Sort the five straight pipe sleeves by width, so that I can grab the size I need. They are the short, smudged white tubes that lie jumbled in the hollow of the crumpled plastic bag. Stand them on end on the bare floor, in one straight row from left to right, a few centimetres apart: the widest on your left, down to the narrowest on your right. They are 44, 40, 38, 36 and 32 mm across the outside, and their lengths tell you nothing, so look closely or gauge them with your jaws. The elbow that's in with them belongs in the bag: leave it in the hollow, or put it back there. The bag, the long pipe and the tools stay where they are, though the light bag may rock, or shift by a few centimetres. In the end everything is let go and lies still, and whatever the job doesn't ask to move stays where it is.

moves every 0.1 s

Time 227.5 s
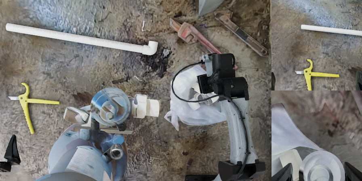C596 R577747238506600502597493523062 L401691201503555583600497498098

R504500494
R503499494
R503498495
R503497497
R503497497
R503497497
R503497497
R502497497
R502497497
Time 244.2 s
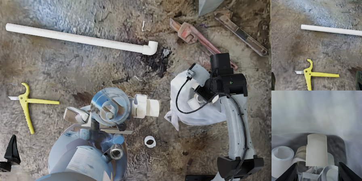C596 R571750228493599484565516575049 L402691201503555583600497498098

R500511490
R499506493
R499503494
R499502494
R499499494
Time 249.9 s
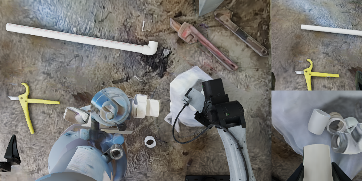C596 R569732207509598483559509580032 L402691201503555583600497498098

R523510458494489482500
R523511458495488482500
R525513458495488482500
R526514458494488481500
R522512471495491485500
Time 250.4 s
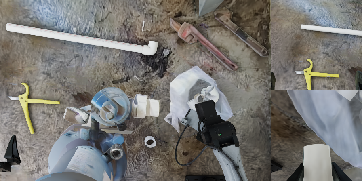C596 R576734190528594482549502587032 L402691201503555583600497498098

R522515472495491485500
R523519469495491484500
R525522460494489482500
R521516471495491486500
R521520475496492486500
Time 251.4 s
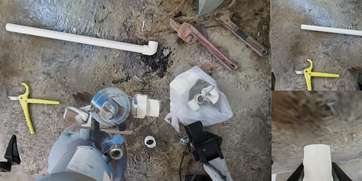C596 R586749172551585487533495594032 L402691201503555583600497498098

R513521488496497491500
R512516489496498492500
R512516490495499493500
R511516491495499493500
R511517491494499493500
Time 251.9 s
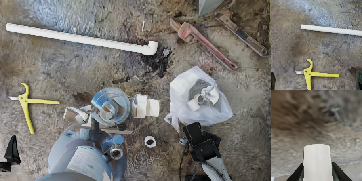C596 R586753171553584488532493595032 L402691201503555583600497498098

R511517491494499493500
R510517490495499494500
R511515490495499494500
R511514489494499494500
R510512490494499493500
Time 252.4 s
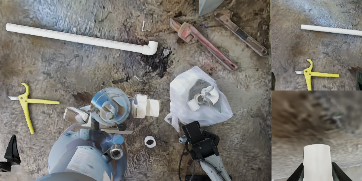C596 R586756171553584488532493595032 L402691201503555583600497498098

R511511489494499493500
R510509490495499494500
R510509490495499494500
R510508490495499494500
R510508490495499494500
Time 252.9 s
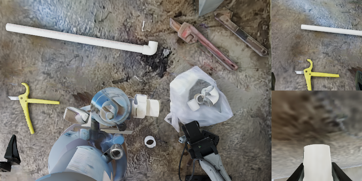C596 R587758170555583487531494595032 L402691201503555583600497498098

R508506493496499495500
R506503496498500497500
R503502499
R502501499
hold
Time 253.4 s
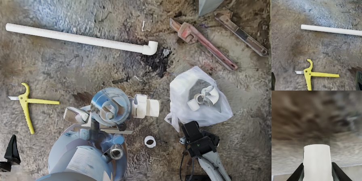C596 R589759169558580486530495595032 L402691201503555583600497498098

hold
hold
hold
R500500500500500500523
R500500500500500500523
R500500500500500500513
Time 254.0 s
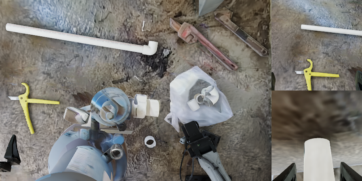C596 R589759169558580486530495595054 L402691201503555583600497498098

hold
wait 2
R498493500
R496485501
R493473503
R487463511504501502500
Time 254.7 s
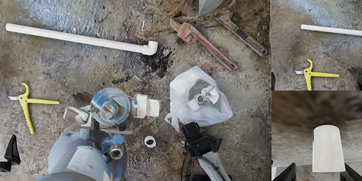C596 R590754166560577481531500595054 L402691201503555583600497498098

R483461518508504503500
R482463519510508504500
R483473520511514505500
R484481521513518506500
R486488523512522506493
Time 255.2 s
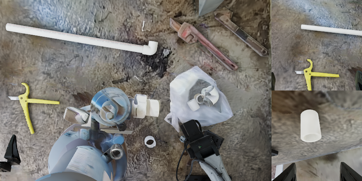C596 R585743173557580482542491590052 L402691201503555583600497498098

R488491523511525505493
R488493525511527505494
R487493526512527505500
R487493527512528506495
R487493527511528506500
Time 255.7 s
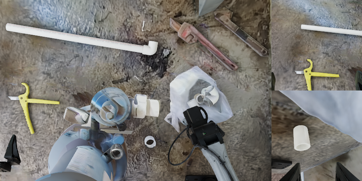C596 R581741183547585476568483571042 L402691201503555583600497498098

R487493529511528505495
R486494530511527505500
R486494531512528505500
R486494530511528505500
R487494530511528505494
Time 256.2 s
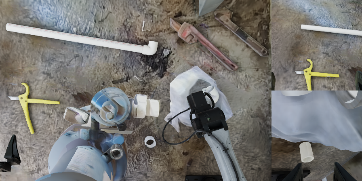C596 R576740195536590473587478544037 L402691201503555583600497498098

R487494531511528506494
R487494531511528506494
R487494531511528505500
R487494529511528505500
R487495529511528505500
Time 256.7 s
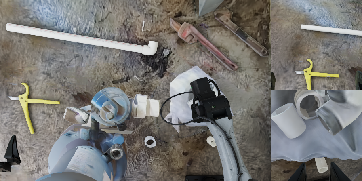C596 R572739207524594476597478510030 L402691201503555583600497498098

R488494528511528505494
R488494528510529506494
R489495526510529506494
R490495525510529506500
R491498523510527505500
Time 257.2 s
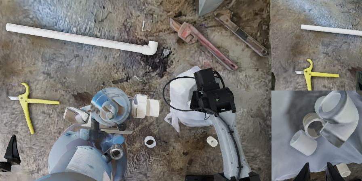C596 R569739216513597481596483476022 L402691201503555583600497498098

R491500521510525505500
R493500516507518504500
R495502511505514504500
R497504509504510503500
R498506507503508503500
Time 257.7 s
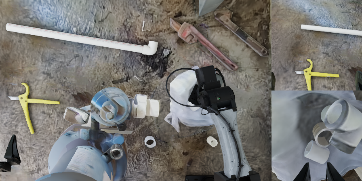C596 R567740221508599487590488457021 L402691201503555583600497498098

R499507503501507503500
R499508501500505503500
R500508500500504502500
R500508499500502502500
R500504499
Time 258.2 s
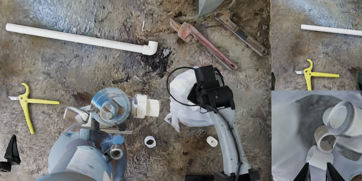C596 R567744222507599487588488454021 L402691201503555583600497498098

hold
R500498501
R500498501
R499498501
R499498500
R499498500
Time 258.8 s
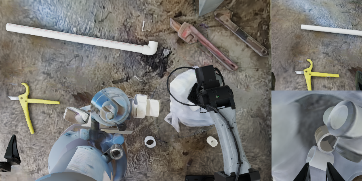C596 R567745222506599487588489453021 L402691201503555583600497498098

R500497500
R500497501
R500497501
R500497501
R500497501
R500497501
R500497501
R500497501
R500497501
R500497501
R500497501
R500498501
R500497501
R500498501
hold
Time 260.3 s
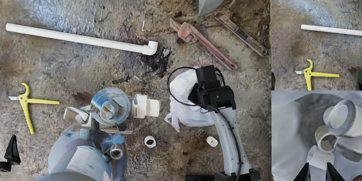C596 R567744222505599487588490453021 L402691201503555583600497498098

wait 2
R502506498501501501500
R503513496
R504522492500501502500
R504528490
R503526490497500501500
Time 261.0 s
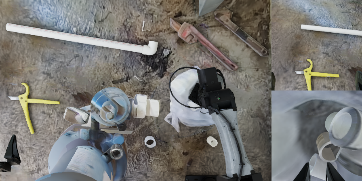C596 R568749222503600492587493451021 L402691201503555583600497498098

R502523490497500501500
R501520491
R501517491
R501514492
R501514492
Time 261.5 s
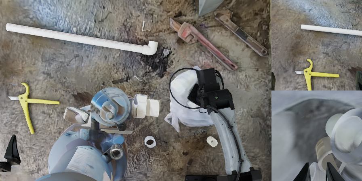C596 R568754222503600492587494451021 L402691201503555583600497498098

R501514492
R501514492
R500513494497499501500
R500512497
R500511497497499500500
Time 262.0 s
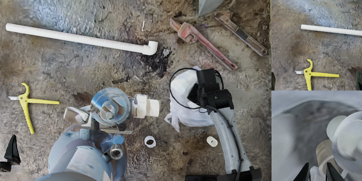C596 R568755222502600493587495450021 L402691201503555583600497498098

R500511496497499500500
R500511496497499500500
R500511496497499500500
R500511496497499500500
R500511496497499500500
R500511495496499500500
R500511494496499500500
R500510495496499500500
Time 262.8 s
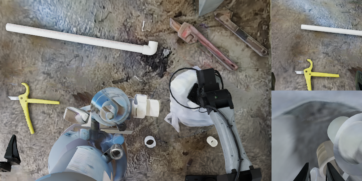C596 R568756222502600492587494451021 L402691201503555583600497498098

R500508495497499500500
R500505497
hold
hold
hold
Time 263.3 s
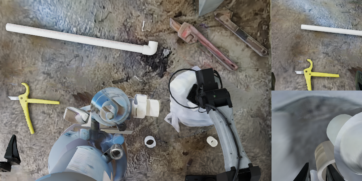C596 R568758221502599490587493451021 L402691201503555583600497498098

R500500501500500500485
R500500501500500500485
R500500501500500500495
hold
hold
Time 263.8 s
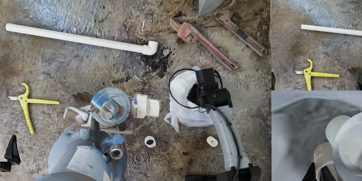C596 R569758221502599490587493451008 L402691201503555583600497498098

hold
R497496504
R495493507
R492484512
R491474515
R490461517504501500500
R488453517505501500500
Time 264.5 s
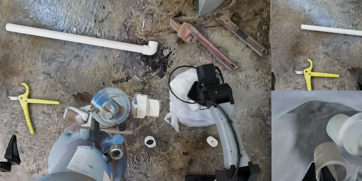C596 R568751223502599487587491452008 L402691201503555583600497498098

R488453515505501500500
R490456512505501500500
R493466508504501500500
R495475504504501500500
R495485503
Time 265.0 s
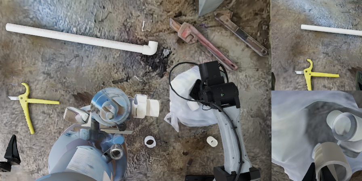C596 R566738226502599489587493452008 L402691201503555583600497498098

R495490502
R495490503
R495491502
R495491502
R496493502
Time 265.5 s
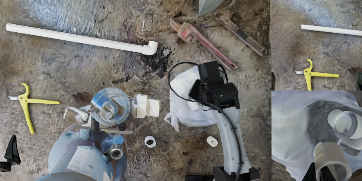C596 R565737226502599490587493451008 L402691201503555583600497498098

R498494501
R500495501
R501497500
R501497500
R501498500
R501498500
R501498500
R501498500
R501498500
R501498500
R501498500
R501498500
R501498500
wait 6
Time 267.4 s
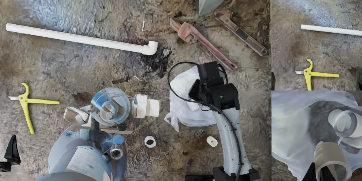C596 R565736226502600491587494451008 L402691201503555583600497498098

hold
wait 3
R494495491
R488489482500502501500
R481487470
R476489464499504501500
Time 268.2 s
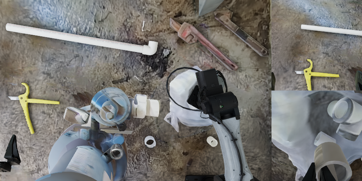C596 R562731220502600493587495451008 L402691201503555583600497498098

R477495465498504501500
R477501466498505501500
R476505464497506501500
R475507462496506502500
R474509462497506502500
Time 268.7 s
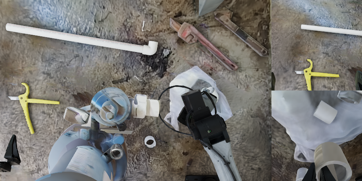C596 R553728206502600495586496448008 L402691201503555583600497498098

R474511461497506502500
R475513462497506501500
R476517462497506501500
R477521462496506501500
R479523462496506501500
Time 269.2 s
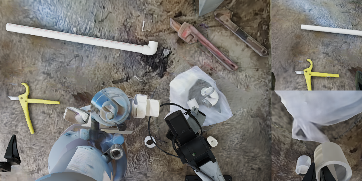C596 R544731192500600497584498446008 L402691201503555583600497498098

R479527464496507501500
R480531464496507501500
R483531466495507500500
R486536469495506499500
R489538474496506499500
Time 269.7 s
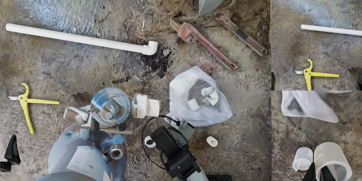C596 R536740181498600498582500443008 L402691201503555583600497498098

R493537477495505499500
R498534481495504499500
R499530486495503499500
R501528488495503498500
R501525488495502498500
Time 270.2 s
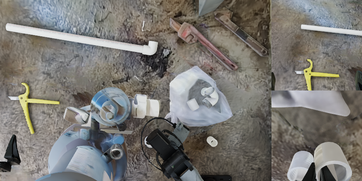C596 R534749178497600499580502440008 L402691201503555583600497498098

R502523488494501498500
R503523489494501497500
R503523490494501497500
R503525489494501497500
R504526488493500497500
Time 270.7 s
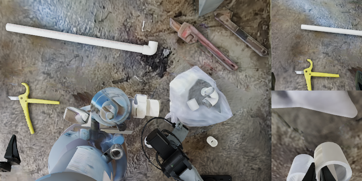C596 R534752178496600500580503440008 L402691201503555583600497498098

R504523488493500496500
R504522488493500496500
R504522489494500497500
R504521489494500497500
R505519488493500496500
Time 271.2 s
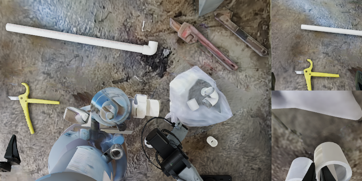C596 R534754178496600500580503440008 L402691201503555583600497498098

R504517489493500496500
R504517489493500497500
R504517489494500497500
R504516489494500497500
R503514491495500497500
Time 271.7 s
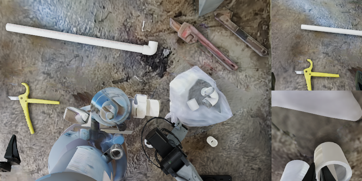C596 R535757176498600496580499440008 L402691201503555583600497498098

R501508495497500499500
R500503497
hold
hold
hold
hold
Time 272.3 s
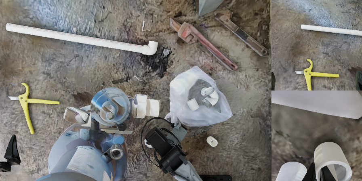C596 R535758175499600494580497440008 L402691201503555583600497498098

R500500501500500500514
R500500501500500500514
R500500501500500500508
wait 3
R500493501
R499485501
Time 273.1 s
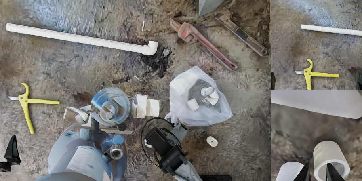C596 R536758175500600493580496440021 L402691201503555583600497498098

R498472504
R495459509503501502500
R500453519506503502505
R508452525509504501505
R519460532511506499511
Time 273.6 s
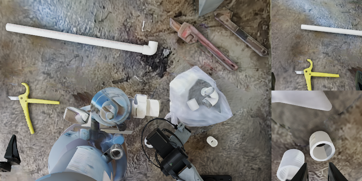C596 R537747176503600491578493438028 L402691201503555583600497498098

R528468537512507497509
R531474537512506495500
R533476537511504494508
R535477538511504494507
R537479539511504494500
